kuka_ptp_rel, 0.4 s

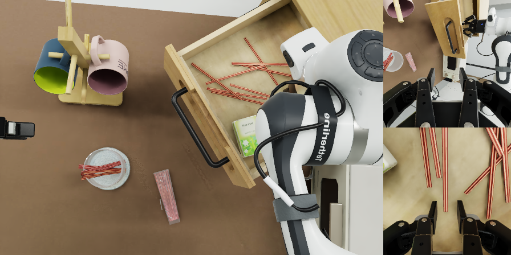R joints -11 29 12 -73 -7 102 -75, 706 -404 225, 0 0 -100, 98 -22 0, 29. L joints -2 5 -13 -97 -60 107 3, 593 67 403, 5 -86 -50, 3 -50 87, 44. Camera 553 -140 1010, 10 -8 -99, 5 -99 9

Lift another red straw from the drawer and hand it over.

R: PTP_REL {A1 0.16, A2 -0.31, A3 -0.05, A4 0.42, A5 -0.18, A6 -0.65, A7 0.10}
R: GRIP(0.3)
L: GRIP(44.8)
